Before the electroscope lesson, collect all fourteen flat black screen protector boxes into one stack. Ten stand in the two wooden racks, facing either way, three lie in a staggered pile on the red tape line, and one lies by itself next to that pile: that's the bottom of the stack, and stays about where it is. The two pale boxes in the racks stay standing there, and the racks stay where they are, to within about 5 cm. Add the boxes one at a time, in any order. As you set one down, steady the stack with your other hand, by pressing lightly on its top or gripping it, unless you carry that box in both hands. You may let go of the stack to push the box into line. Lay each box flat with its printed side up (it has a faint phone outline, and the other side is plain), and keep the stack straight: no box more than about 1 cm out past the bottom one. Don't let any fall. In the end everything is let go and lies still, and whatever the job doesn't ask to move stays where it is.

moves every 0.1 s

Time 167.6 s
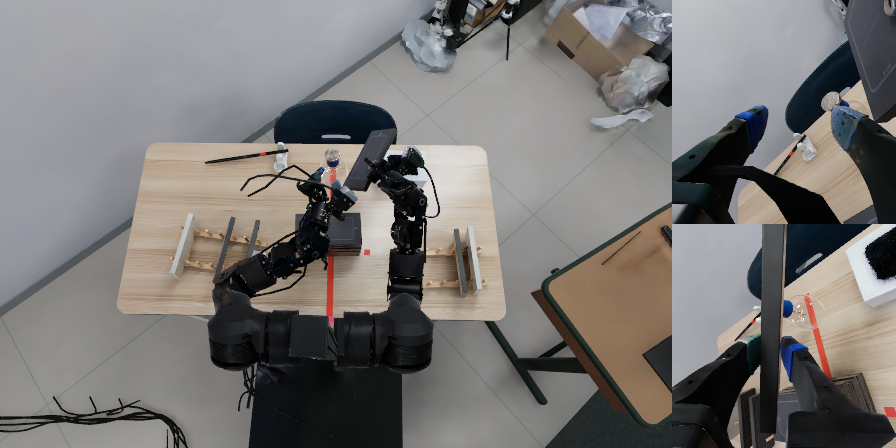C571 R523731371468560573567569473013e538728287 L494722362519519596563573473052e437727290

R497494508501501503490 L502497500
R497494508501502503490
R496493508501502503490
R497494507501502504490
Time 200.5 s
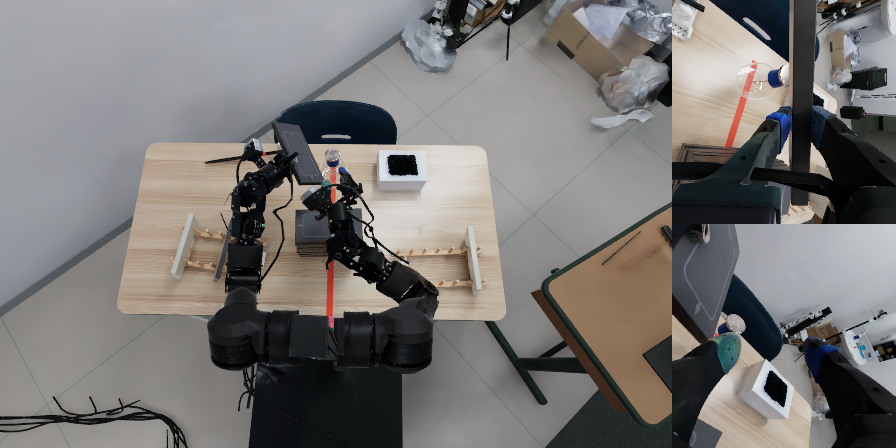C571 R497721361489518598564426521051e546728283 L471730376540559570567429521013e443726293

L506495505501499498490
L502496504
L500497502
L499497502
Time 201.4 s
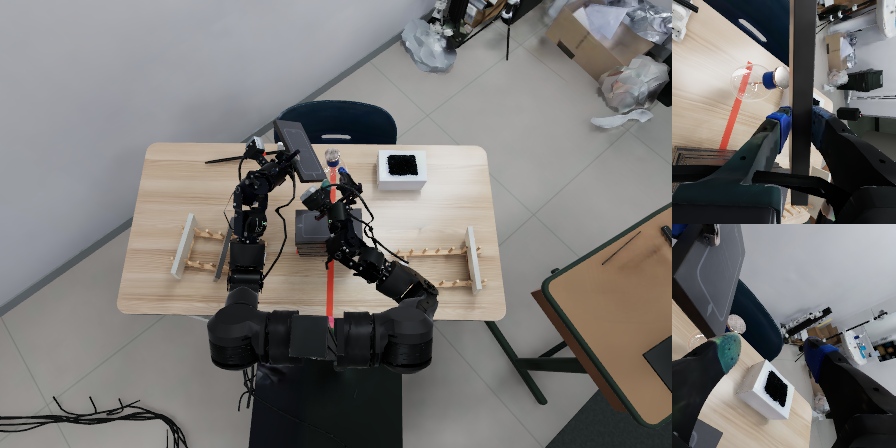C571 R497721361489518598565427521051e545728283 L472729377540558571566428521013e444726294

R491511496499500501500
R482523492
R478528490497500502500
R478530492497500501500
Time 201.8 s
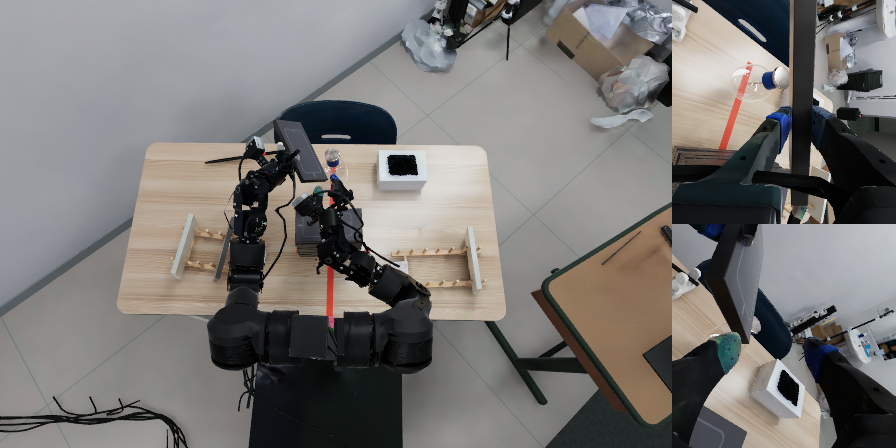C571 R491728360490520598565428522051e541730282 L472729377541558571566428521013e445726294

R477527496498500502500
R482523506 Le507501500
R490516515 Le508501500
R497509522
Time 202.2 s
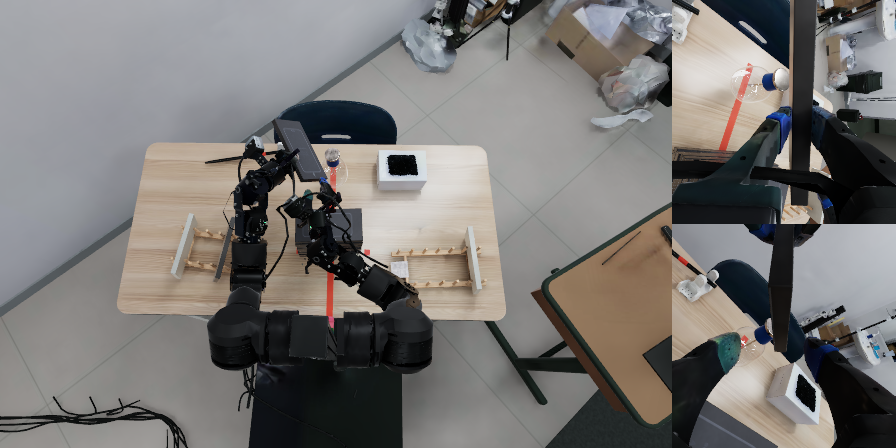C571 R484737362488522597566429525051e535731282 L472728377540558571565428522013e446726294

R498505525
R500502516501501501460
R501500506501501501460
R501500501500500501462
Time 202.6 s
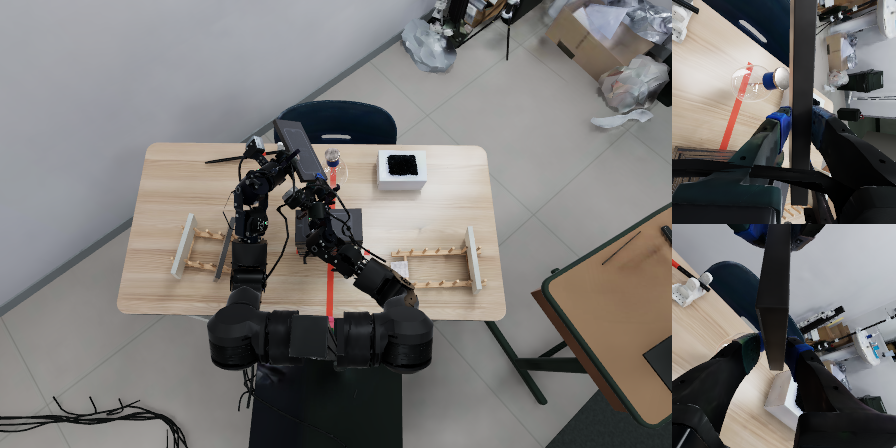C571 R484737368489521597566429523017e533730285 L472729377540558571566428522013e446726294

R500500500500500500481
R499500500500500500487
R499500500500500500487
R500500500500500500488
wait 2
L500500500500500500533
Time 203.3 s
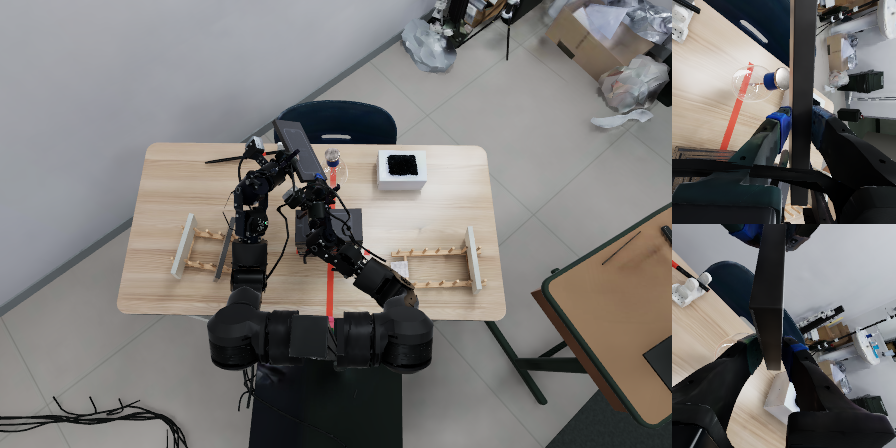C571 R484737368489521597566429523014e533730285 L472729377540558571566428522016e446726294

L500500500500500500533
L499500500500500500525
L498500500500500500506
hold
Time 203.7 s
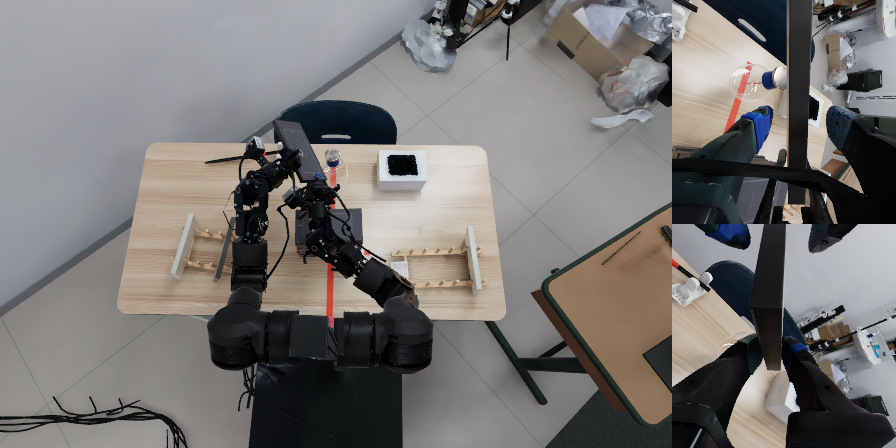C571 R484737368489522597566429523014e533730285 L472729377541558571565428522044e446726294

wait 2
L491489495
L482478490
L474470489
Re505496506 L481480494e493497502
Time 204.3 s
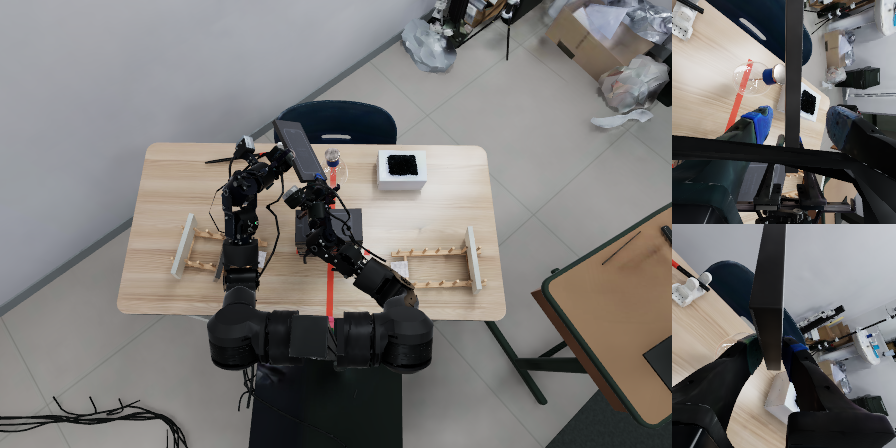C571 R484737368489522597567429523014e534730285 L467722373541558570565427522044e442726293

R505501495502493495490e520496503 L492499488506505506500e497507490
R510499491505487489490 L503513478508512509500
R520503489504487487490 L506524469506515511500
R517502488504486488490 L502527469506514512500
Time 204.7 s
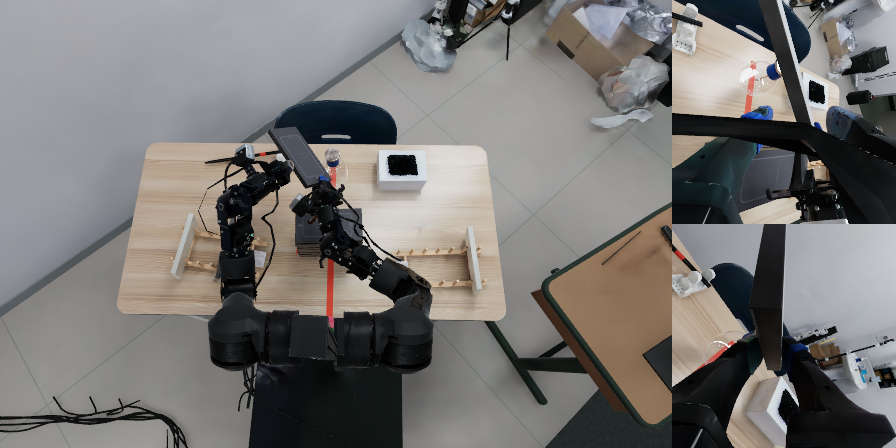C571 R487736365476518595552420528014e544727285 L467724365546554570575434501044e440729287

R516502488505485488490 L501526469507514512460
R517501489505486487490 L501526469506514512460
R518502489505486487490 L500525470506513513469
R517500490505486487490 L501524470507513513490e480503466
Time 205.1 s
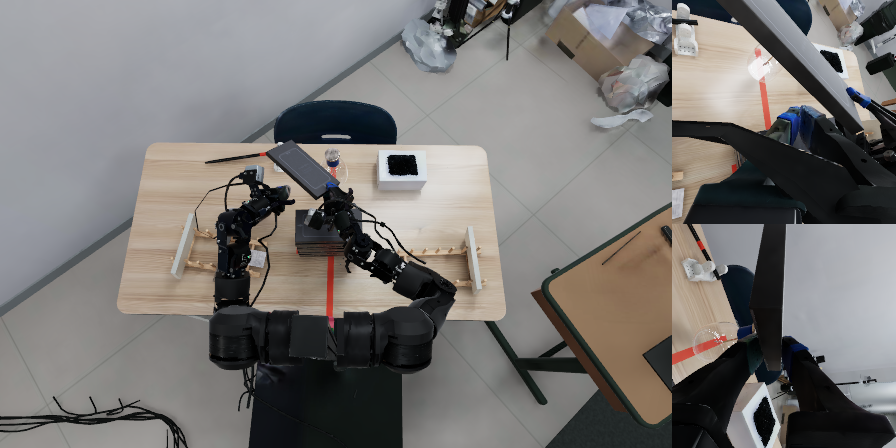C571 R493737360460518590530410532014e557723282 L468732354551554567583449477000e435733275

R519499491506486487490 L502524472507514512500e480500467
R518498490506485488490 L501526473506515513500
R520500489506486489490 L500526480507514512500
R521500490506486489490 L502527486507514511500
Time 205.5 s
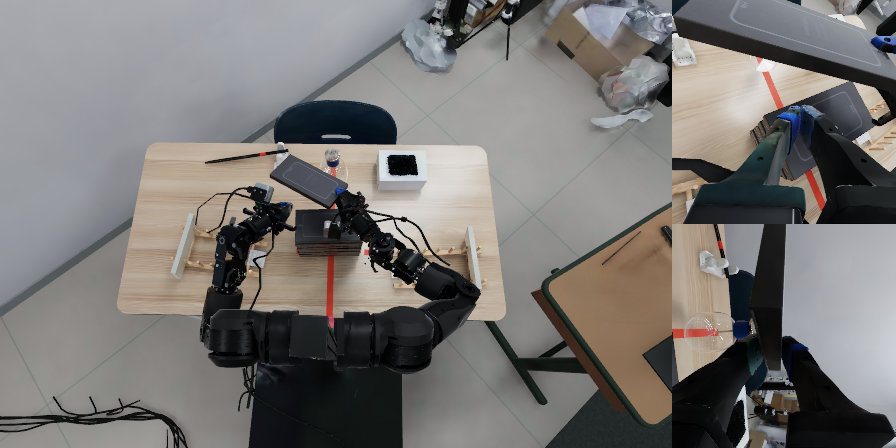C571 R498737356444519581509404528014e567716279 L470739346557553563582467454000e429733266

R522500490506486490490 L502527490506515510500
R523500491506486491490 L502526491507515510500
R524500491507485492490 L501524492508514511500
R525500491507485492490 L502524490507515511500
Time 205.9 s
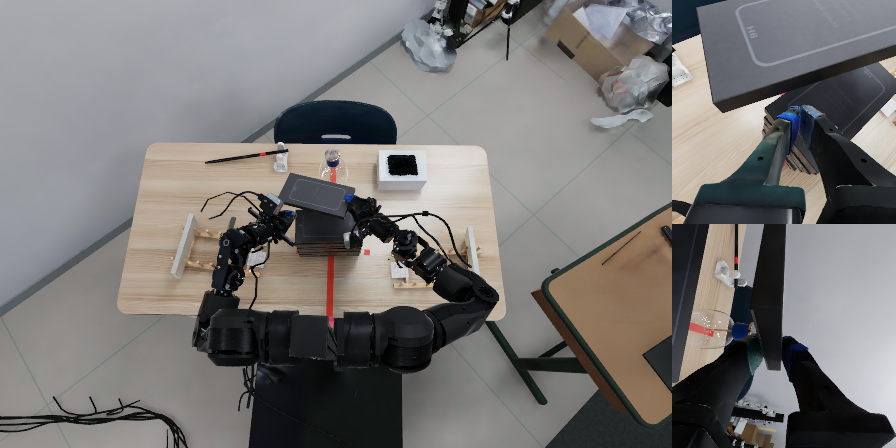C571 R505737350428520567491402519013e574709276 L471748343563554557573485433000e426732263

R525500491507486492490 L502524491507515510500
R525499491507485493490 L502523493507514510500
R524500489506484493490 L500522495505509507500e484490502
R522502488505485493490 L499518498503504504500e483489503
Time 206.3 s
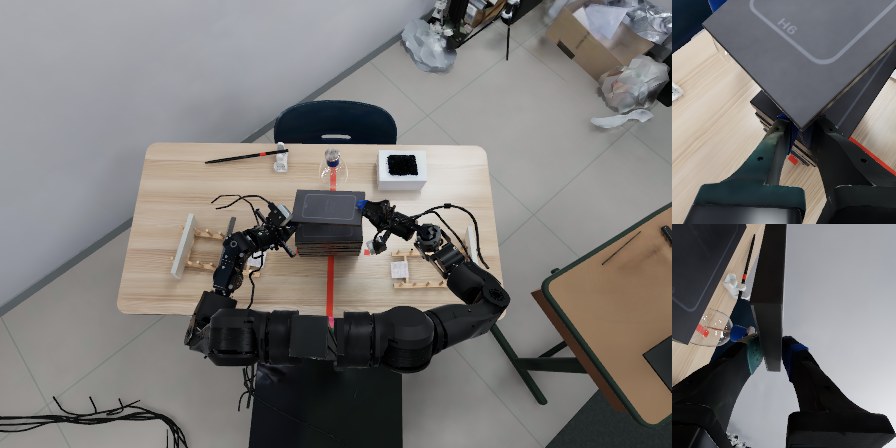C571 R512737345416522550479403507014e577704274 L474756339567555550561498421000e423730262

R516501494504492496490e502498496 L496513498501502504500
R513504497503494497490e500502498 L495507502
R512506497503495498490 L498505502
R510505499502497499490 L498505501e490492505
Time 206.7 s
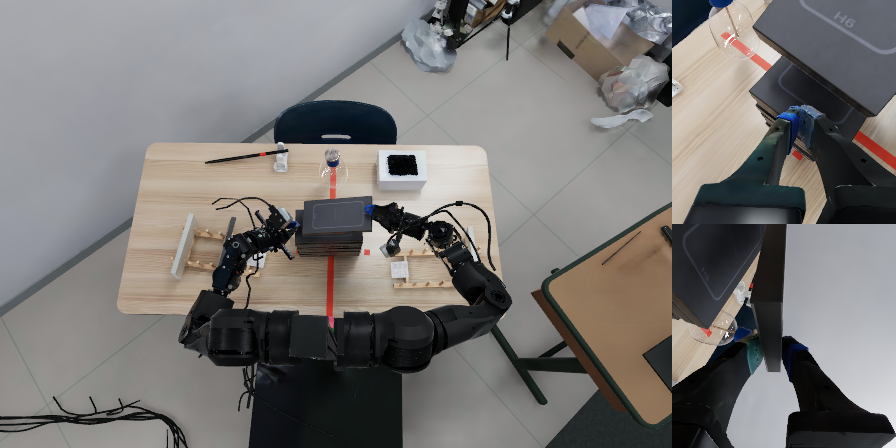C571 R517740343413526542472404501014e577704274 L473759340566556551561500421000e420728263

R503504500 L500504500e488490506
R500505500 L497504500
R499506499 L496504501
R500507499 L497505501
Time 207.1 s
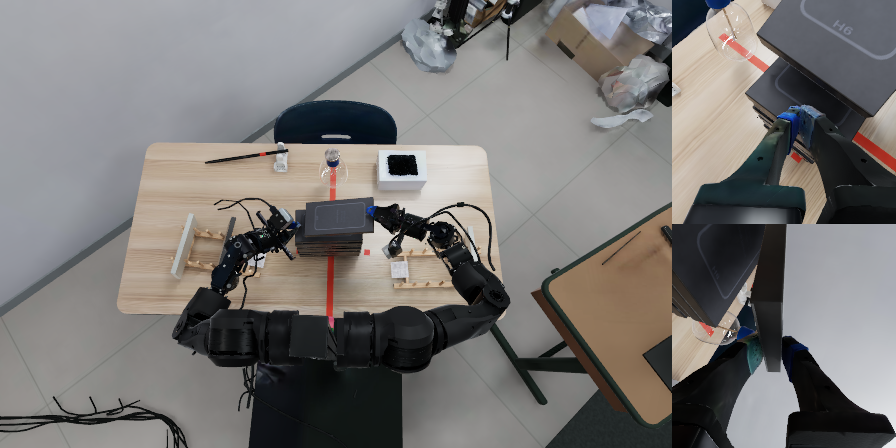C571 R518741343413525542472404500014e576705274 L473759340566555550561500420000e417726264

R499507500 L497505500e494494504
R499506500 L498506500e492493505
R499503499 L497506499
L497505499
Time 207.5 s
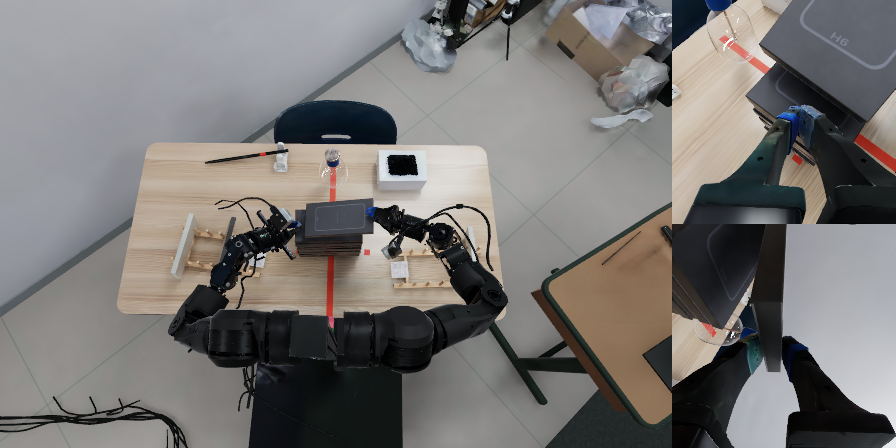C571 R518743343413525542472404500014e576706274 L473760340567555551560500420000e416725265

L497504500
L497504499
L496504499
L497504500
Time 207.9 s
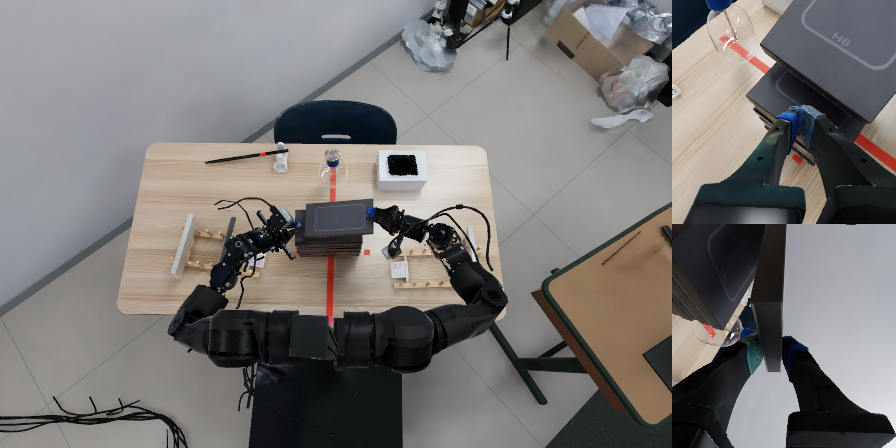C571 R518743343413525542473404500014e576706274 L473760340566555551560500420000e416724265

L497504500
L498503500
L498503499
L498502499
L498502499
L499502499
L499502499
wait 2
R499505501500497500490
R499510502500494500490
